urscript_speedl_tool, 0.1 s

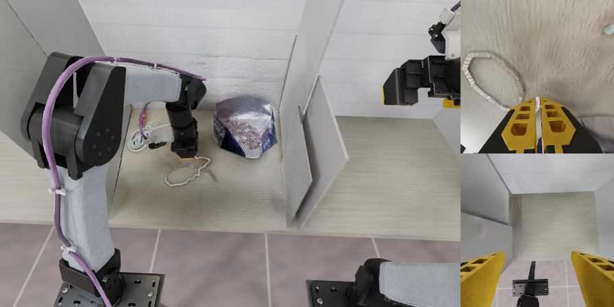R 340 270 335, 4 87 49, 100 -1 -6, 93. L -113 557 431, 1 100 0, -6 0 100, 3. Camera 583, 1 79 61, 100 -2 0

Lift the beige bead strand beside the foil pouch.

speedl(in_tool([0.000, 0.000, 0.000, 0.00, 0.00, 0.00]), a=5) # right
rq_move(0) # right
speedl(in_tool([-0.001, -0.004, 0.011, 0.00, 0.00, 0.00]), a=5) # left
rq_move(255) # left
